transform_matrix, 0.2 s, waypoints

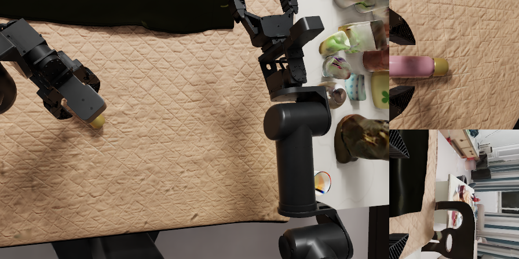R 576 -212 163, 94 18 -30, 18 -98 -1, 105. L 285 152 43, -35 -35 -87, -70 72 0, 64. Camera 301 205 870, -9 -37 -92, 4 -93 37
right matrix: 0.292 0.181 0.939 0.576 0.045 -0.983 0.176 -0.212 0.955 -0.009 -0.295 0.163; gripper: 0.105
left matrix: -0.623 -0.698 -0.354 0.285 -0.604 0.717 -0.349 0.152 0.497 -0.004 -0.868 0.043; gripper: 0.064

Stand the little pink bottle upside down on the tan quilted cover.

left matrix: -0.622 -0.697 -0.358 0.276 -0.604 0.717 -0.348 0.145 0.499 0.000 -0.867 0.025
